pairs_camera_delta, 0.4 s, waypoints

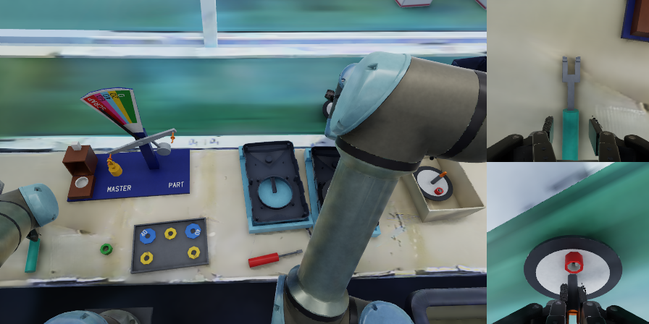R 352 -204 1024, 22 2 98, -90 -39 21, 13. L -558 196 734, -3 53 85, 98 -17 14, 43. Camera 799, 4 -53 -85

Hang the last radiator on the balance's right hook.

R: position x=-63 y=+13 z=-77 rotation rx=+0.1 ry=-2.3 rz=-3.7 grip=-13 | L: position x=+0 y=+0 z=+0 rotation rx=-0.1 ry=+0.0 rz=+0.0 grip=-1
